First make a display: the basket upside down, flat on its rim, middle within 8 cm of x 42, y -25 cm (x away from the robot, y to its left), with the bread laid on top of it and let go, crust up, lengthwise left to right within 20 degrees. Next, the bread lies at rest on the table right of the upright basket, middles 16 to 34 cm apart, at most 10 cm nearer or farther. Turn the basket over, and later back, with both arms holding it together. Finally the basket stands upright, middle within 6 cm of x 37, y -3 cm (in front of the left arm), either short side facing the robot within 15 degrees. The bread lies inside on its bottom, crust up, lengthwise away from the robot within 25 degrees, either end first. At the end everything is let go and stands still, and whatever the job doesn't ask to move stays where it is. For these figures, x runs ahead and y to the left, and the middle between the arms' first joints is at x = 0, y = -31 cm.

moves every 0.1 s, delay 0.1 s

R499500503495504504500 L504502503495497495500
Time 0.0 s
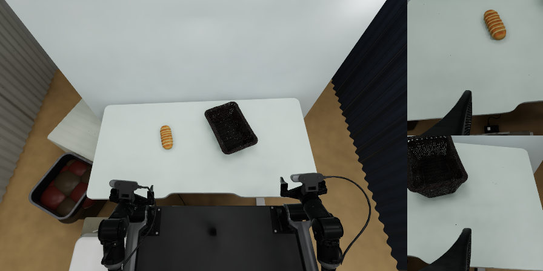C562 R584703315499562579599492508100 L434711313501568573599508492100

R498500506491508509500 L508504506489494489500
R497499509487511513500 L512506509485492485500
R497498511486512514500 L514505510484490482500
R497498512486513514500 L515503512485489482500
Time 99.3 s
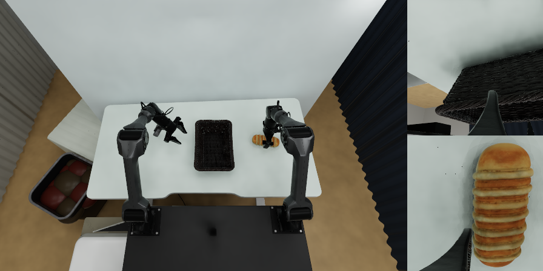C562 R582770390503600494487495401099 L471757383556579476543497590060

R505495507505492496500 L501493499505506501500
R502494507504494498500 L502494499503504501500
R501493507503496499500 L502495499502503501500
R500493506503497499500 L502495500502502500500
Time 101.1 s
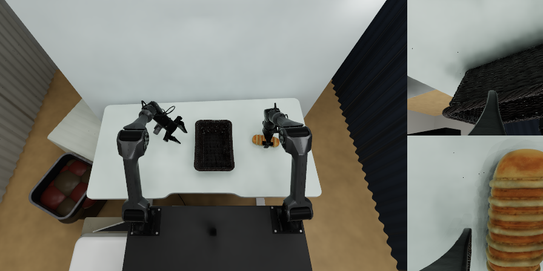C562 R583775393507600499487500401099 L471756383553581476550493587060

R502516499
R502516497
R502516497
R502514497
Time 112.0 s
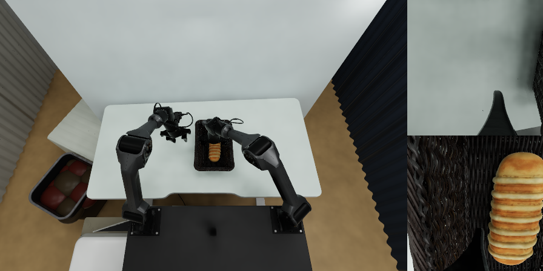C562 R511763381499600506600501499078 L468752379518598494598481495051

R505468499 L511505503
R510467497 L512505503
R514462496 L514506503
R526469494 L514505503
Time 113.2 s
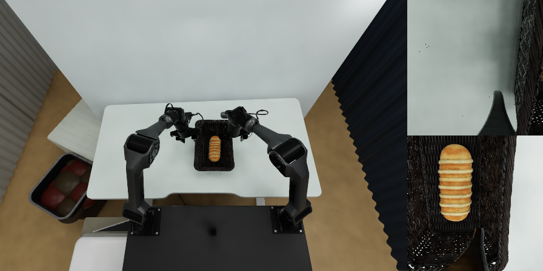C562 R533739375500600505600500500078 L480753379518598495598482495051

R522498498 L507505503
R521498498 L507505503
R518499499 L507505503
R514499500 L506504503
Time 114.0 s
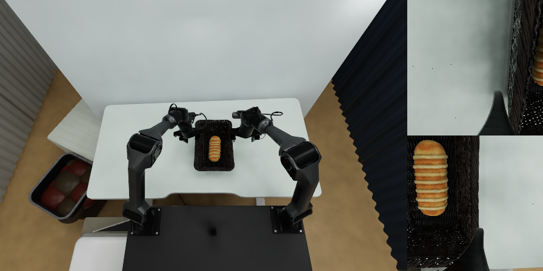C562 R545736373500600505600500500078 L483754379518598495598482495051

R509500501 L504504503
R506501501 L503504503
R504502502 L502504503
R501502502 L501504502
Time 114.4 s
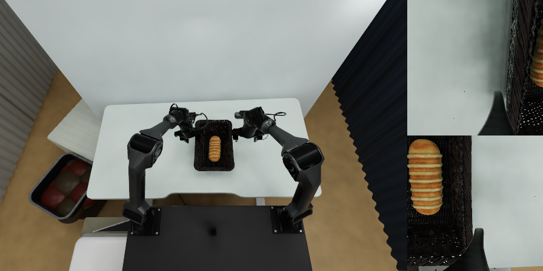C562 R547736373500600505600500500078 L484754379518598495598482495051

R501502502 L501504502
R501502502 L501504502
R500502502 L501504502
R500501502 L500502501
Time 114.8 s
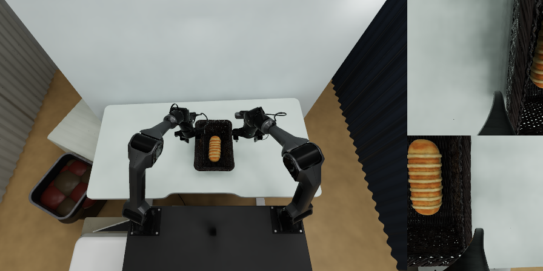C562 R548736373500600506600500500078 L484755380518598495598482495051

hold
hold
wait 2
L502511500
L505520500
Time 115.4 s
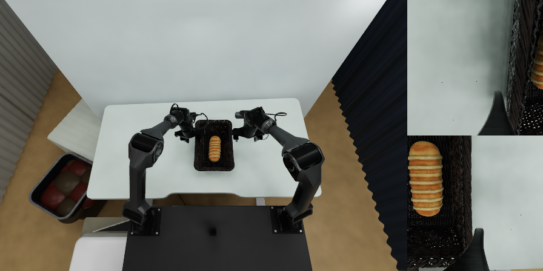C562 R547736373499600506600501500078 L484755380518598495598482496051

L506524500
L505521498
L504518497
L503515496
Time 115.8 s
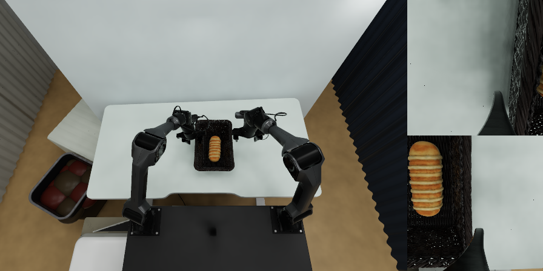C562 R547736373499600506600501500078 L485761381517598495598482496051

L503514496
L503512496
L503511496
L503511496
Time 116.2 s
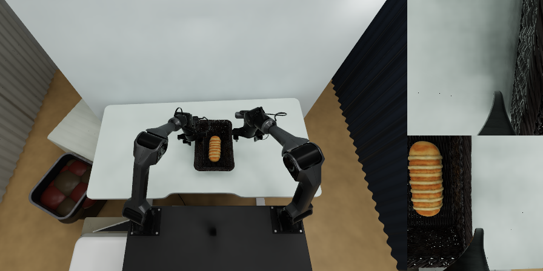C562 R547736373499600506600501500078 L486765381517598496598483496051

L502509496
L502508496
L502507496
L502506495499500500460
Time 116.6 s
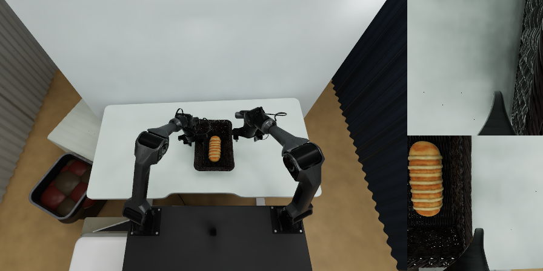C562 R547736373499600506600501500078 L487767381517598496598483496051

L501504495499500500460
L500503495499500500471
L500503496498500500490
L500503496499500500492
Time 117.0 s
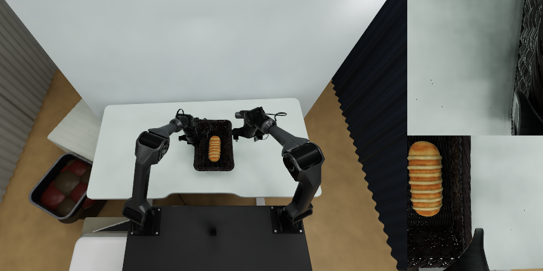C562 R547736373499600506600501500078 L487768381517598496598483496017

L500503496499500500492
L499503496499500500492
L499503496
L499503496
L499502497
L499502497
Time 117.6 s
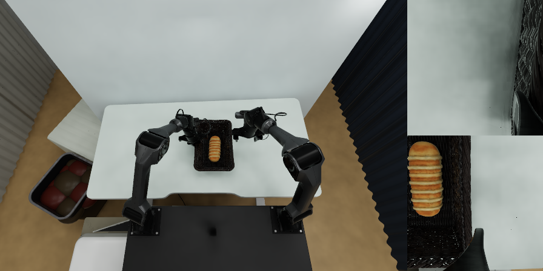C562 R547736373499600506600501500078 L487768381518598496598482496017

L499502497
L499502498
L499502498
L499502498
L499502498
L500502498
L499502498
L499501498
L500501498
L500501499
L500501499
L487491500
L474480500
L461480501
L454480505
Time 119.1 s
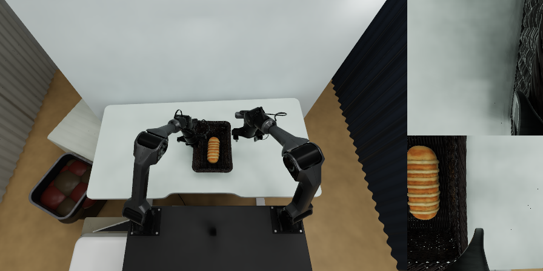C562 R547736373499600506600501500078 L485768379517598495598483495017

L453479509
L466479511503499499490
L467480512504499499490
L465480512505499499490
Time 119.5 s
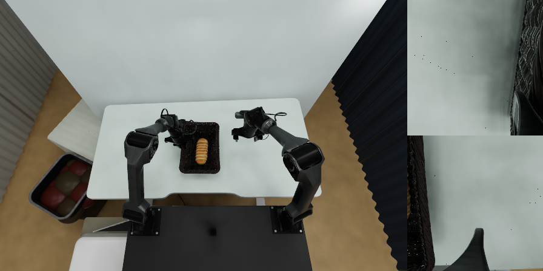C562 R547736373499600506600501500078 L469767377516598491599484497017

L459480513505499499490
L466480514505499499490
L466480515505499499490
L463480514506500499490
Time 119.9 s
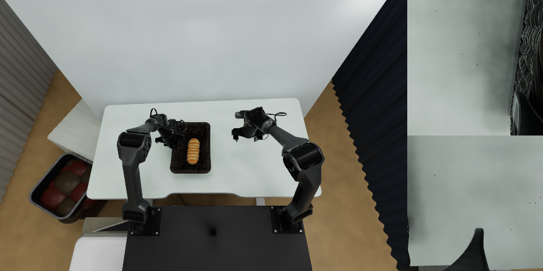C562 R547736373499600506600501500078 L458767377516598490599484498017

L458480514506500498490
L466480514506500499490
L465480515506500499490
L463479514506500499490
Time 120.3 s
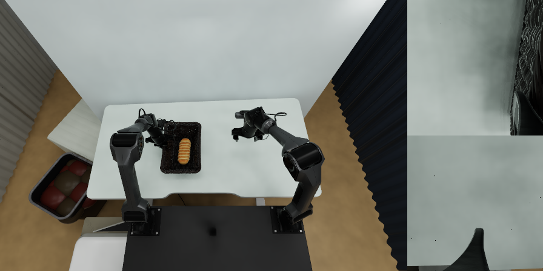C562 R547736373499600506600501500078 L446767377516598490599483498017

L458479514506500499490
L465479515506500499490
L464481517506500499490
L463482518507500499490
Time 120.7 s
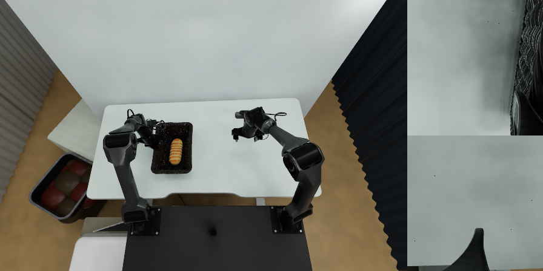C562 R547736373499600506600501500078 L434767377518598490598482499017

L462484516506500499490
L466486514505500500490
L472489514505499500490
L477490514505500500490
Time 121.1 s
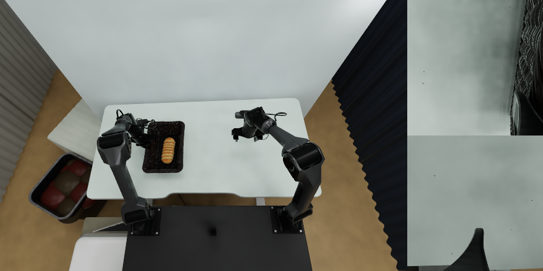C562 R547736373499600506600501500078 L423767378519598491598481498017

L481491514505500500490
L483490514505500500490
L486489513505499500490
L488491512504499500490
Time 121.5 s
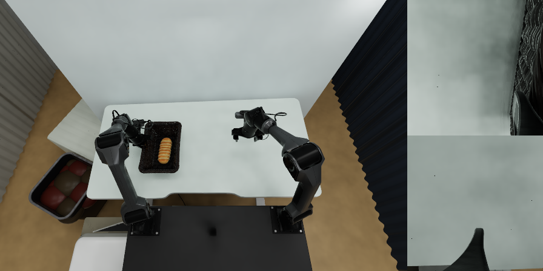C562 R547736373499600506600501500078 L419768379519598492598481497017

L489493512504498500490
L489495512504499500490
L490495512504498501490
L490496512504498501490
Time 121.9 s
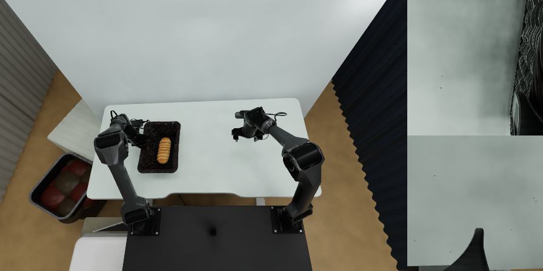C562 R547736373499600506600501500078 L418768379520598492598479496017

L490498512504498502490
L490498512504499502534
L491498511504498502534
L491496511504499501525
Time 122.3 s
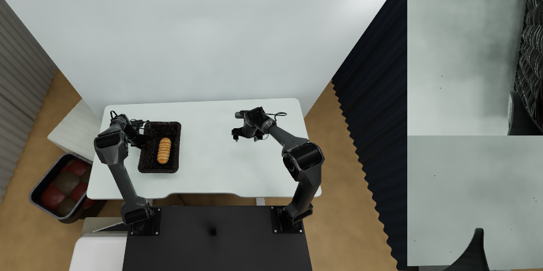C562 R547736373499600506600501500078 L418769378521597491598479497035

L491492514505499502506
L491490513505499502500
L492490514505499502500
L492491513505499502500
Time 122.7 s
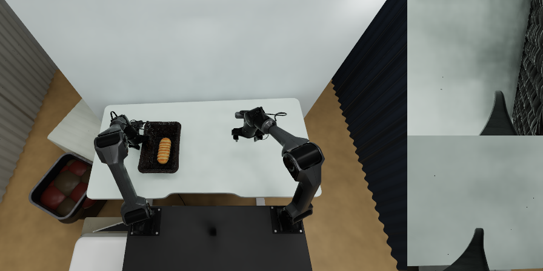C562 R547736373499600506600501500078 L417770379521597491598479497050

L495492509504499501500
L497494506
L498495504
L499496503
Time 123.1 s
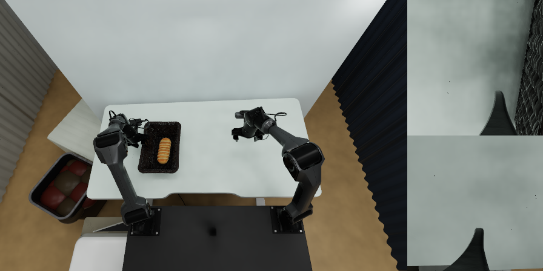C562 R547736373499600506600501500078 L416769381520598494598480498050

L500498501
hold
hold
hold
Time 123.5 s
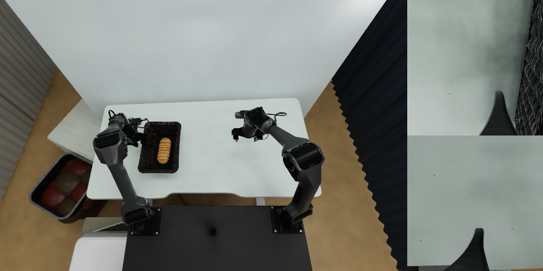C562 R547736373499600506600501500078 L416768381520598495598480497050

L497476497
L493453494
L492435487499500500540
L493430479498500500540
L497454481497500500536
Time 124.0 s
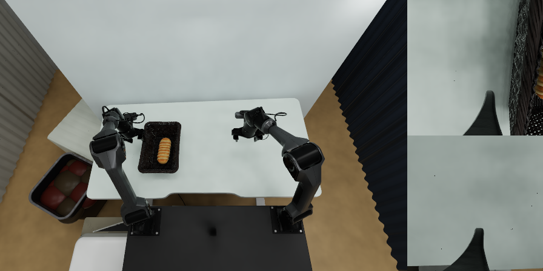C562 R547736373499600506600501500078 L413753381519598498598481496073

L499479486496500499517
L501496492496500499506
L501501494497500500500
L501501495
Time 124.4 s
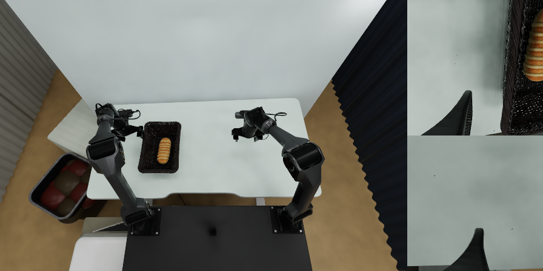C562 R547736373499600506600501500078 L412744378519598498598481497099

L501501495
L501501496
L501501497
L501501497
